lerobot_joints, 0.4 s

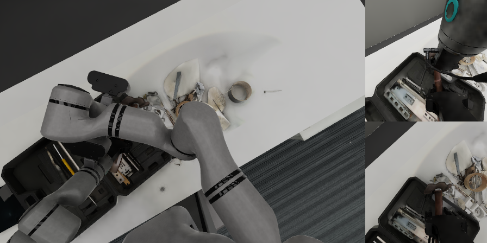R joints 78 110 -105 -52 -129 -99 271, 375 -51 104, 1 0 -100, -69 -72 -1, 47. L joints -48 -109 123 106 144 85 -212, 333 -10 99, 33 -32 -89, -69 -72 0, 25. Camera 246 -192 706, 6 -5 -100, -49 -87 1
{"right_j1.pos": 78.0, "right_j2.pos": 110.4, "right_j3.pos": -105.1, "right_j4.pos": -52.2, "right_j5.pos": -129.1, "right_j6.pos": -99.5, "right_j7.pos": 270.8, "right_grip.pos": 73, "left_j1.pos": -47.9, "left_j2.pos": -108.5, "left_j3.pos": 123.5, "left_j4.pos": 105.6, "left_j5.pos": 144.5, "left_j6.pos": 85.4, "left_j7.pos": -211.6, "left_grip.pos": 40}

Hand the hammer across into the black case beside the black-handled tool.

{"right_j1.pos": 79.2, "right_j2.pos": 105.4, "right_j3.pos": -102.8, "right_j4.pos": -49.3, "right_j5.pos": -126.4, "right_j6.pos": -101.8, "right_j7.pos": 264.6, "right_grip.pos": 74, "left_j1.pos": -47.7, "left_j2.pos": -108.3, "left_j3.pos": 123.4, "left_j4.pos": 106.1, "left_j5.pos": 144.5, "left_j6.pos": 85.3, "left_j7.pos": -211.7, "left_grip.pos": 0}
